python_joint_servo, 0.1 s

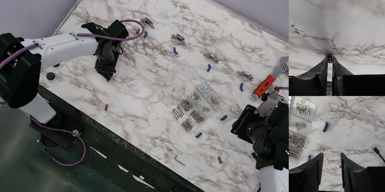R joints 5 86 64 -41 -1 0, 330 -273 124, 46 5 -89, 10 -100 0, 30. L joints -11 105 63 -50 1 -29, 264 235 18, -3 -1 -100, 31 -95 0, 8. Camera 149 -12 770, 15 10 -98, 52 -85 -1
right.servo_j([0.094, 1.509, 1.123, -0.716, -0.012, 0.000])
right.gripper.move(0.030)
left.servo_j([-0.199, 1.837, 1.104, -0.874, 0.022, -0.498])
left.gripper.move(0.008)

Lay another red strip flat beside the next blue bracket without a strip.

left.servo_j([-0.199, 1.807, 1.138, -0.920, 0.005, -0.498])
left.gripper.move(0.000)
